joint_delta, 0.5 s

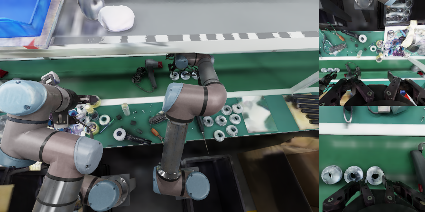R joints 78 -46 70 -113 -90 -12, 763 -241 50, 0 0 -100, 0 100 0, 54. L joints 72 -125 112 -101 -81 -15, 375 271 407, 44 3 -90, 0 100 3, 87. Camera 73 -3 968, 41 -8 -91, -9 -99 5

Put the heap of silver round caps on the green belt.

R374386668446499374499 L500500500500500500501
